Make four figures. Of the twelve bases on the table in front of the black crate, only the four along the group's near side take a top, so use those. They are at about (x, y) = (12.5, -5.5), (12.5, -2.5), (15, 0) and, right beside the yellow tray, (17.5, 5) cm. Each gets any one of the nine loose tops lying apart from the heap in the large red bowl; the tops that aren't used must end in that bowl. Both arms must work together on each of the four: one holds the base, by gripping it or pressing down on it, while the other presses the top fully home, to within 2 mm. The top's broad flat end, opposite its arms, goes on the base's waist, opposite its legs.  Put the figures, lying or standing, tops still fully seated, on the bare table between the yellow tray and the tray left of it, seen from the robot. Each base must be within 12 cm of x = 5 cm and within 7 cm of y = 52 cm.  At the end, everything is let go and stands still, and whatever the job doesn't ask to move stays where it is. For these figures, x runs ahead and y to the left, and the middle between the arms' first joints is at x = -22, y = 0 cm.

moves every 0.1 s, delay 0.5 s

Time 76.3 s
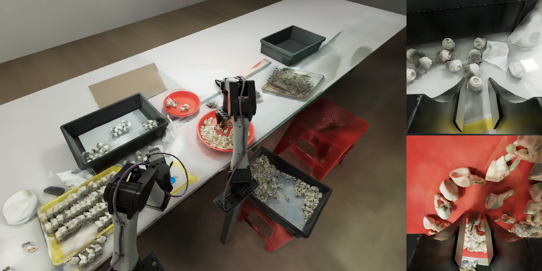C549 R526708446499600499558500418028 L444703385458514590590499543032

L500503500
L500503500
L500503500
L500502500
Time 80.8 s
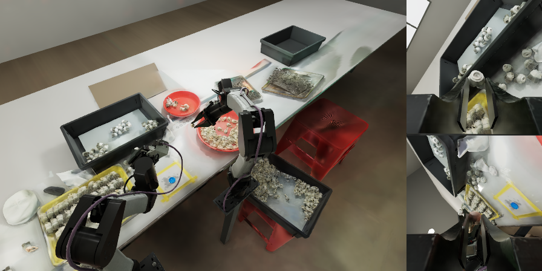C549 R489668407425565515553572456018 L434670376467507594563576516024

R462481476513491523490 L489487489497502518490
R461478477514492523490 L488487488497502518490
R461476477515492524490 L489487489497503517490
R461475477515493525490 L489488489497503518490
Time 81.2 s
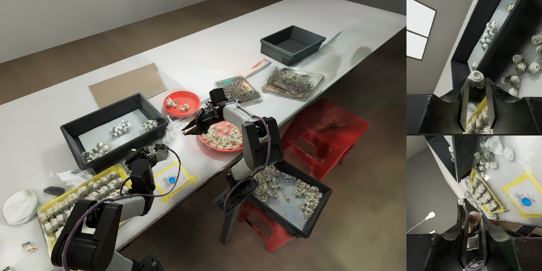C549 R478668397416553511546581464018 L432670374469509595549587508024

R473474488514496521490 L492489491499502513490
R472477491513498520490 L493489491499502513490
R468479489512497520490 L492489491499502513490
R462484481512495521490 L490489489498502515490
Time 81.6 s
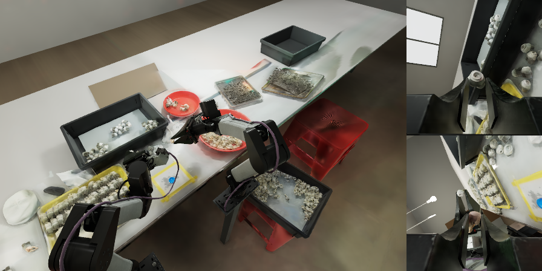C549 R466670385407538501536589471018 L429669372470511595532595499024

R472483485510497518490 L491488490500502512490
R472479491511500519490 L493488491500502511490
R471475494511500520490 L493489492501502510490
R468479492510499519490 L493489492501501509490
